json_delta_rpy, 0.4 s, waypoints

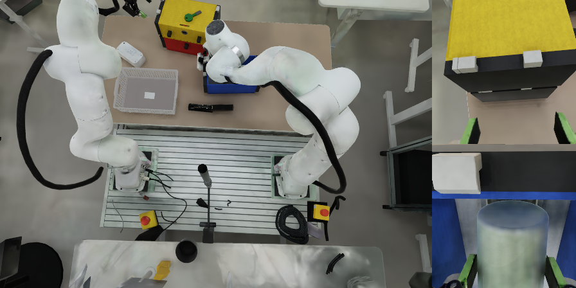R 421 -53 59, 0 -14 -99, 100 5 -1, 72. L 664 320 181, -12 -66 -75, -98 18 0, 78. Camera -173 -29 1164, 22 1 -98, 4 -100 0

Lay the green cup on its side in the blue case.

{"right": {"position": {"x": 2.0, "y": 0.9, "z": 1.9}, "rotation": {"roll": 0.0, "pitch": -0.5, "yaw": 0.5}, "grip": 1.00}, "left": {"position": {"x": 0.0, "y": 0.1, "z": -0.2}, "grip": 0.94}}
